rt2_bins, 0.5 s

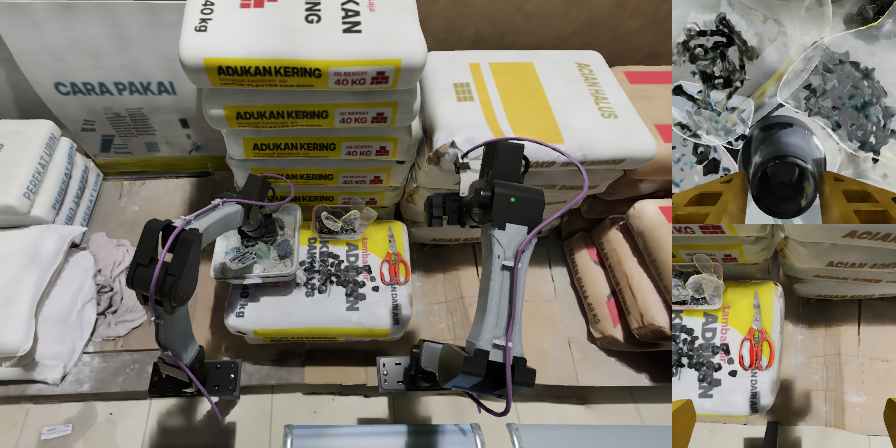R 273 -315 381, 47 -1 -88, 0 -100 2, 93. L 376 128 90, 22 -11 -97, 16 -98 15, 32. Camera -113 -43 1036, 48 -3 -88, -2 -100 2

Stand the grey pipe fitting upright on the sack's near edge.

0 128 128 128 128 128 128 0 128 128 128 128 128 128 180
